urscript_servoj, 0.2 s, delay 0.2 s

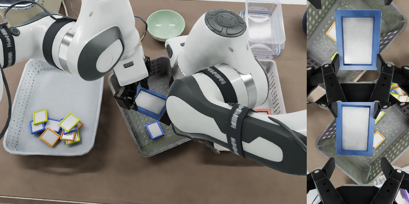R joints 15 -6 26 -129 15 134 -37, 388 -13 153, 6 23 -97, 94 -34 -2, 87. L joints -36 -3 -3 -125 -13 123 83, 414 72 141, -7 -16 -98, -93 37 1, 66. Camera 11 -2 858, 48 4 -88, 8 -100 -1
servoj([0.2568, -0.1118, 0.4559, -2.2600, 0.2570, 2.3377, -0.6443]) # right
rq_move(1) # right
servoj([-0.6332, -0.0580, -0.0485, -2.1828, -0.2185, 2.1498, 1.4494]) # left
rq_move(64) # left

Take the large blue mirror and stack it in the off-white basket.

servoj([0.2565, -0.0970, 0.4655, -2.2366, 0.2288, 2.3477, -0.6011]) # right
rq_move(0) # right
servoj([-0.6382, -0.0288, -0.0562, -2.1600, -0.2030, 2.1666, 1.4222]) # left
rq_move(109) # left
